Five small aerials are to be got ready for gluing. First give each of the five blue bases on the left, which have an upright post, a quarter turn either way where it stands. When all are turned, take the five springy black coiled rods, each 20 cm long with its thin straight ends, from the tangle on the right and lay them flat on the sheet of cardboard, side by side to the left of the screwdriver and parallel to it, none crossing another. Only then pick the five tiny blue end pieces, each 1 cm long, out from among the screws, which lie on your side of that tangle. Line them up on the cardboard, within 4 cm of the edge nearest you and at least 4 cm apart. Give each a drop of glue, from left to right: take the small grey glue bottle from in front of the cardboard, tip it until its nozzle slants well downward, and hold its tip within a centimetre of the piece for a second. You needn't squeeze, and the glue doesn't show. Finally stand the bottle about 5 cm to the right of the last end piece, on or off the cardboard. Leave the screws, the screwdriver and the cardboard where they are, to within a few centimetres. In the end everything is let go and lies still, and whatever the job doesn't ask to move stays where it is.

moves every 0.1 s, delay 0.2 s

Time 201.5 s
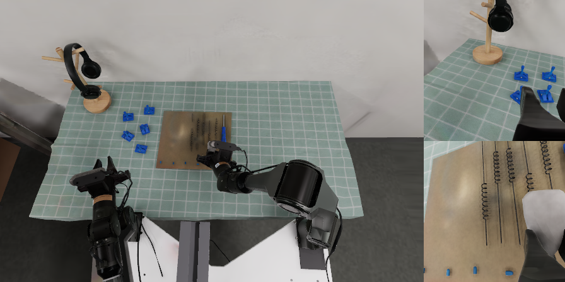C568 R497711323472573562590542491023 L414677303471531590595501530026

R503500488476505513490
R502499488476505513490
R501498488476504514490
R500498487477504514490
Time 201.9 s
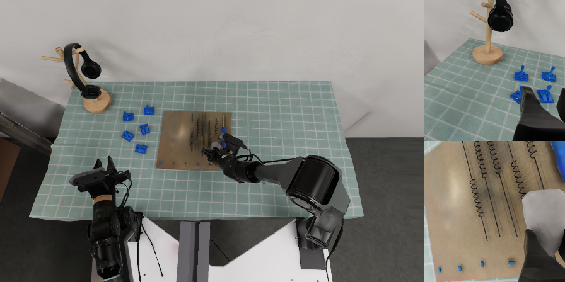C568 R499712323466582547582550471023 L414677303471531590595501530026

R499497487477504515490
R499496487477504514490
R500496486476504514490
R501496486477504513490
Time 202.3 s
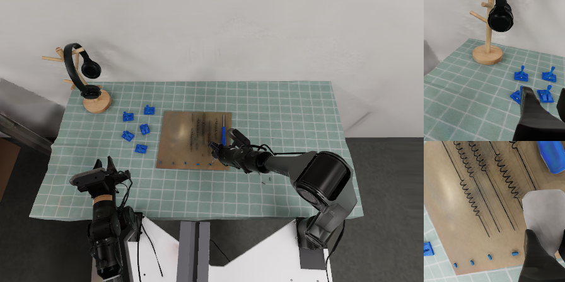C568 R501712322457584533569554452023 L414677303471531590595501530026

R499494487478503515490
R498493488478505516490
R498494488478505516490
R498496487477504516490
